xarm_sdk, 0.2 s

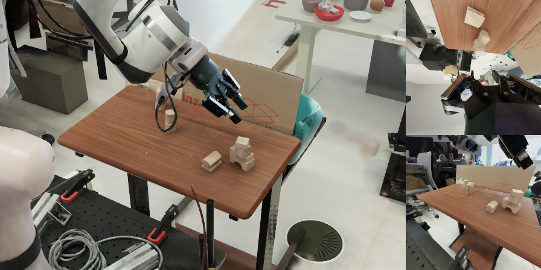R 572 -171 168, 19 -69 -70, 97 25 2, 57. Camera -361 -661 876, 68 43 -59, 54 -84 0
arm.set_servo_cartesian([572.2, -171.0, 168.3, 178.1, 45.4, 102.9])
arm.set_gripper_position(551)

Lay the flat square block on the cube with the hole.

arm.set_servo_cartesian([568.2, -168.6, 168.1, 179.4, 45.0, 103.5])
arm.set_gripper_position(554)
